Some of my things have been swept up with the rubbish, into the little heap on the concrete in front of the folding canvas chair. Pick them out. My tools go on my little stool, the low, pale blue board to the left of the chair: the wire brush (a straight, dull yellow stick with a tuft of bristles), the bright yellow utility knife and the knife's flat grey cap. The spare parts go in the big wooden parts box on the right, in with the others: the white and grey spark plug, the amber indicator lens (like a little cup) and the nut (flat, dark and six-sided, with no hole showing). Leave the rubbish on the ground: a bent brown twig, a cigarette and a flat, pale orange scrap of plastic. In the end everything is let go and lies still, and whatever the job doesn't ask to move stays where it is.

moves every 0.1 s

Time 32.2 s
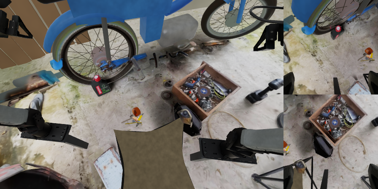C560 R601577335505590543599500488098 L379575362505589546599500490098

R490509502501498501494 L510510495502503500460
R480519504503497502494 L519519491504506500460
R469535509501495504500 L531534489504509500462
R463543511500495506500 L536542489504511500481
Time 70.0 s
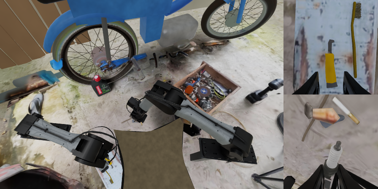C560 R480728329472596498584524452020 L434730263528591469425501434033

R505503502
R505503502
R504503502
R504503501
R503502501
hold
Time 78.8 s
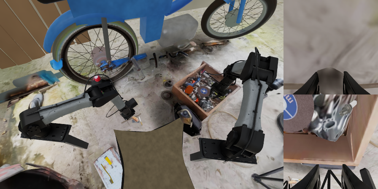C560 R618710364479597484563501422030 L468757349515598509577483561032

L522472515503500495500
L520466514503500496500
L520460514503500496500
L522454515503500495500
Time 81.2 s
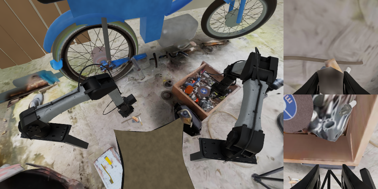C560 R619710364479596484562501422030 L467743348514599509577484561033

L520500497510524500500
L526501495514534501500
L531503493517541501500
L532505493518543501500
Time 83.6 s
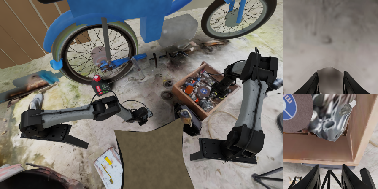C560 R619710364479596484562501422030 L500757341546586522542500409036

L505504490500505499518
L504505489500505499510
L504505489500504499500
L504505489500504499500
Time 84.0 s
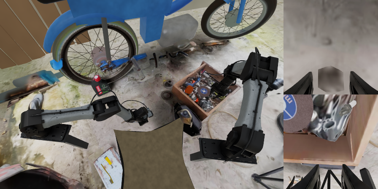C560 R619710364479596484562501422030 L500757341546586522542500409049

L503505489500504499500
L511485494501504497500
L518465502502503494500
L513451503501499496500
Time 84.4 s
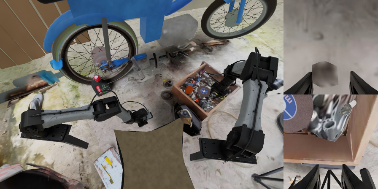C560 R619710364479596484562501422030 L498757338546586520539500408049

L517435506501496495500
L515436506498483495517
L505447504495471497517
L492465501492461499509
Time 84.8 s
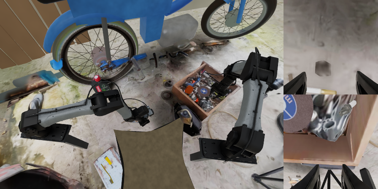C560 R619710364479596484562501422030 L500742337545587522551496414066

L481477500490455501500
L478481502490452502500
L481477504492450501500
L487473507494449499500
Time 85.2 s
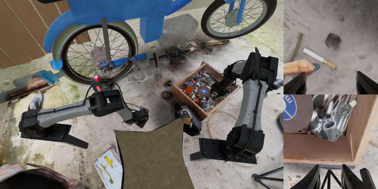C560 R619710364479596484562501422030 L489741333524594526582495443066

L490472507495449498500
L478489503495449501500
L465507499495450504500
L476515503497459502500
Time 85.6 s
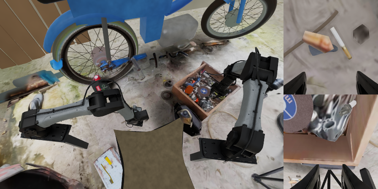C560 R619709364479596484562501422030 L481740331504597524599500485066

L486523506500468500500
L489518507501479500500
L489510506502487500500
L493502507503492500500
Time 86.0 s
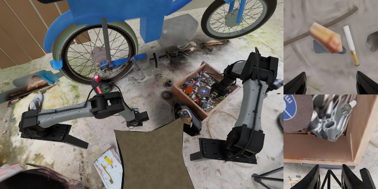C560 R619709364479596484562501422030 L478746330500597523600500504066

L496499507503495500500
L495500507503496501500
L495500507503496501500
L495500507503497501500
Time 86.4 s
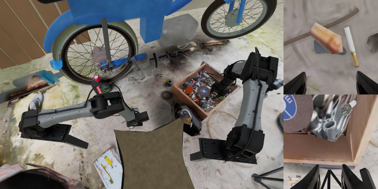C560 R619709364479596484562501422030 L478746331499597524600499506066

L496500506502498501500
L496500504
L497500503
L498500501
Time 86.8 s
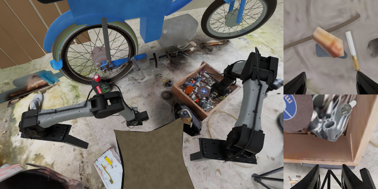C560 R619709364479596484562501422030 L478745332499597526600499507066

L499501500
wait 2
L499505499
L498510498
L498515497
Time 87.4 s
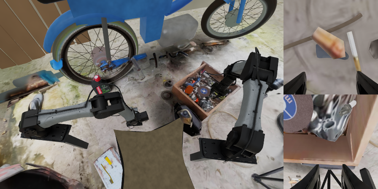C560 R619709364479596484562501422030 L477747332498597526600500507066

L498517496
L500518496500499500500
L501519496
L502518496
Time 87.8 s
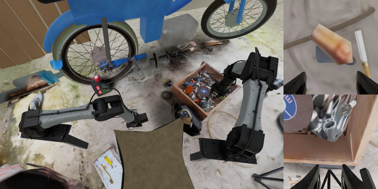C560 R619709364479596484562501422030 L476753332498597526600500508066

L502516496
L503512497
L505509498
L506504503
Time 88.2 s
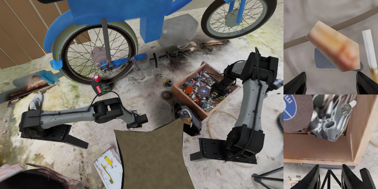C560 R619709364479596484562501422030 L476758332497597525600501509066

L505502506
L501503506
L499504508
L496505508
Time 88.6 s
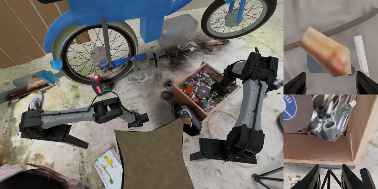C560 R619709364479596484562501422030 L478758334498597526599499510067

L493506505
L493506502
L493506500
L493506500499502501495
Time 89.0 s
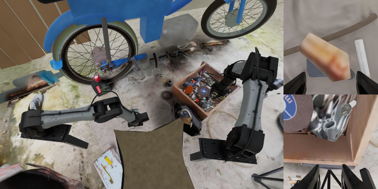C560 R619709364479596484562501422030 L478758335498597526600499510066

L494505500499501501495
L494505499499501501492
L495505499499501500492
L495505499499501500492
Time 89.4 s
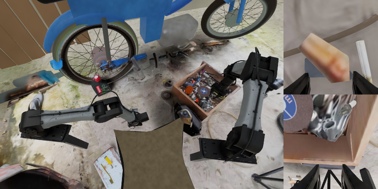C560 R619709364479596484562501422030 L478758335498596526600500510056

L495505499499501500492
L495505498499501500492
L495505498499501500495
L495505498499501500495
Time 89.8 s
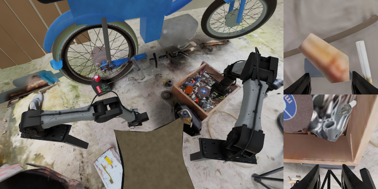C560 R619709364479596484562501422030 L478758335498596526600500510054

L511489505495502493506
L528472511490502486500
L527471511485502484500
L526471510483503483500
